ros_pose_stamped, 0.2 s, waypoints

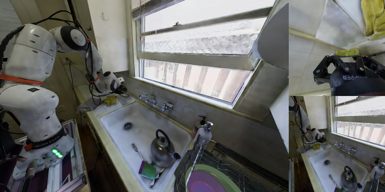R 596 340 118, 55 32 -77, -50 87 0, 61. Camera 176 -539 556, 57 67 -47, 76 -65 1
pose: {position: {x: 0.5958, y: 0.3398, z: 0.1184}, orientation: {x: -0.245, y: 0.909, z: 0.086, w: 0.326}}
gripper: {position: 0.0612}

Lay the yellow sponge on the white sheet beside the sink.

pose: {position: {x: 0.6015, y: 0.3517, z: 0.0885}, orientation: {x: -0.246, y: 0.902, z: 0.093, w: 0.341}}
gripper: {position: 0.0217}
